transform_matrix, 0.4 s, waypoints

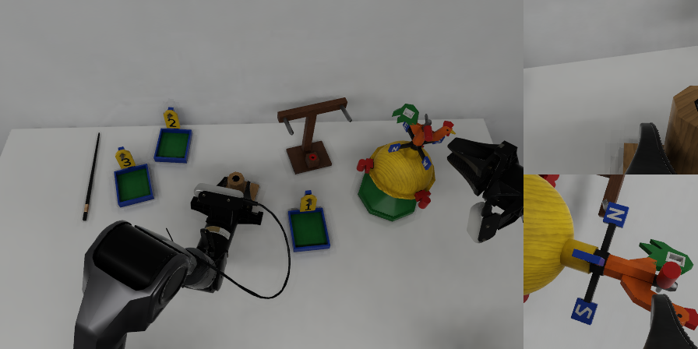R 357 -258 265, 81 53 -24, 6 34 94, 29. L 431 103 55, 94 -25 -25, -27 -96 -4, 44. Camera 18 67 782, 52 -2 -86, -4 -100 0
right matrix: -0.583 0.059 0.810 0.357 0.776 0.338 0.533 -0.258 -0.242 0.939 -0.243 0.265; gripper: 0.029
left matrix: 0.229 -0.271 0.935 0.431 -0.103 -0.962 -0.254 0.103 0.968 -0.038 -0.248 0.055; gripper: 0.044

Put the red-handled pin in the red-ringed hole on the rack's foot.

right gripper: 0.030
left matrix: 0.188 -0.271 0.944 0.426 -0.081 -0.962 -0.260 0.105 0.979 -0.027 -0.203 0.079
